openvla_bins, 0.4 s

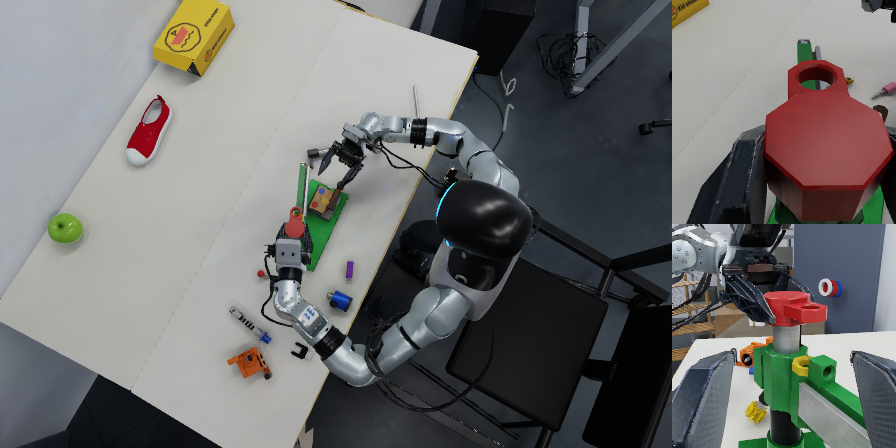R -11 -104 1010, -54 75 -39, -84 -52 16, 49. L -89 8 989, 5 -87 49, 100 5 -1, 42. Camera 1159, 0 -24 -97

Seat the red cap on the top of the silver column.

128 128 128 128 128 128 160 128 127 127 128 129 128 210
